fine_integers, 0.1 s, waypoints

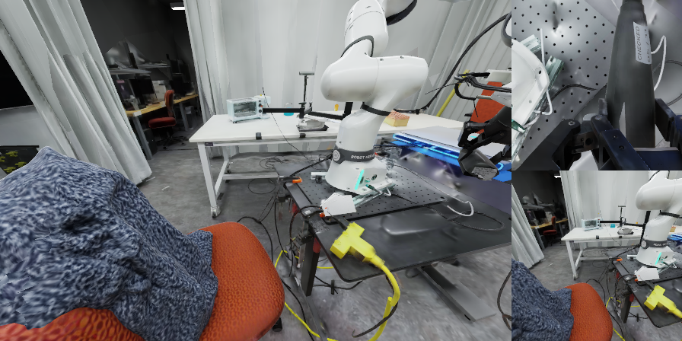R 200 -194 183, 22 35 -91, 69 -72 -11, 47. Camera -416 -478 390, 14 87 -48, 98 -19 -5
19962,-19375,18300,-26553,-10360,-4897,4738

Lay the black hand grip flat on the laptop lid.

24953,-16093,18207,-27038,-9391,-4621,734
